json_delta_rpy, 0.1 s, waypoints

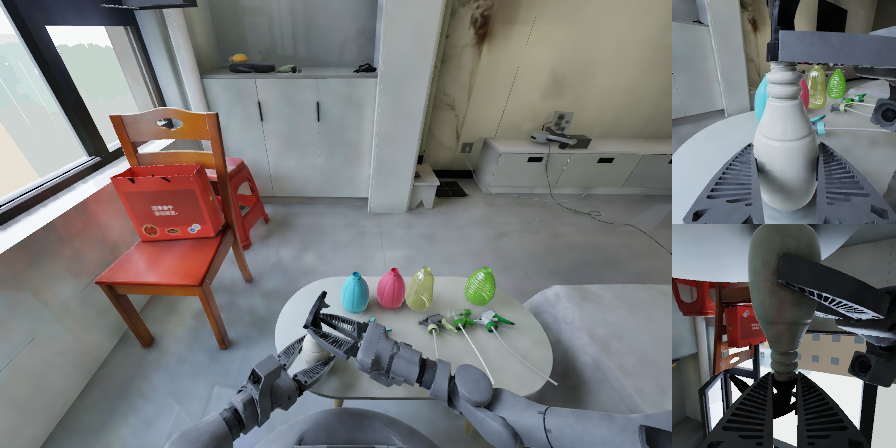R 419 74 169, 41 91 6, -91 41 0, 30. L 424 74 53, 74 -62 -26, -64 -76 0, 82. Base. Camera 41 23 734, 81 1 -59, 0 -100 -1

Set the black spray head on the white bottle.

{"right": {"position": {"x": 0.0, "y": -0.3, "z": -1.2}, "rotation": {"roll": -0.4, "pitch": -0.4, "yaw": 0.3}, "grip": 0.31}, "left": {"position": {"x": 0.1, "y": 0.4, "z": 0.3}, "rotation": {"roll": -0.1, "pitch": 0.5, "yaw": 0.2}, "grip": 0.34}, "base": {"forward": -0.4, "left": -0.4, "turn_left": 0.0}}
